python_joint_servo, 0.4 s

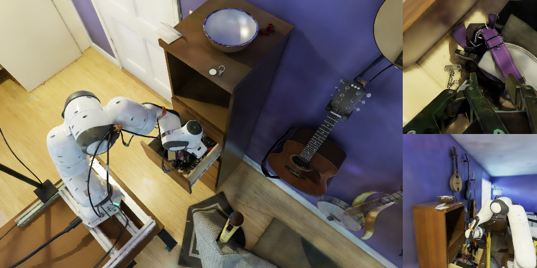R joints -5 14 -13 -140 17 146 8, 428 -129 48, -8 15 -99, 64 76 6, 38. Camera 108 -554 1327, 33 31 -89, 69 -72 0
arm.servo_j([-0.091, 0.249, -0.226, -2.451, 0.304, 2.541, 0.133])
arm.gripper.move(0.038)

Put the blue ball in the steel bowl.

arm.servo_j([-0.132, 0.349, -0.243, -2.313, 0.467, 2.436, 0.368])
